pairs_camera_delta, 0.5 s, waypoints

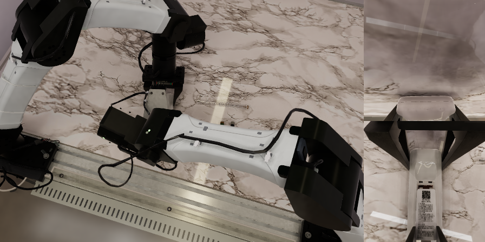R -52 17 699, 1 -16 99, 100 3 0, 22. L -48 -54 770, -4 77 64, 100 6 0, 51. Camera 701, 2 -40 -92

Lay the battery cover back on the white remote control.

R: position x=+1 y=-4 z=+1 rotation rx=-0.2 ry=+0.2 rz=+0.1 grip=-10 | L: position x=-2 y=+1 z=+5 rotation rx=+1.0 ry=-0.2 rz=+1.3 grip=-21
